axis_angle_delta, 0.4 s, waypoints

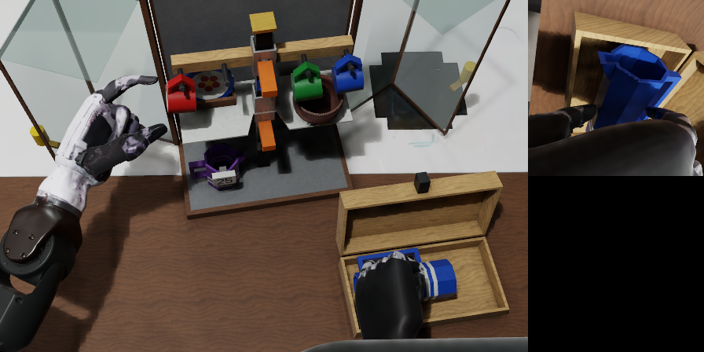R 356 -115 54, 39 -31 -87, 87 44 23, 47, tips -26 86 165, -28 153 171, -36 102 114, -47 103 106, -63 105 95. L 517 186 228, 17 -92 36, 97 22 11, 55, tips 15 98 155, 12 171 153, 27 113 100, 43 111 100, 65 111 101. Camera 97 54 858, 46 0 -89, 1 -100 0

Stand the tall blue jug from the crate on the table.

right position: 0.0 2.0 3.5; rotation: 0.84 -0.30 0.46 11.8; gripper: 3.0; thumb: 0.0 0.0 0.0
left position: 0.0 0.0 0.0; rotation: 0.65 -0.73 0.21 0.1; gripper: 5.8; thumb: 0.0 0.0 0.0; index: 0.0 0.0 0.0; middle: 0.0 0.0 0.0
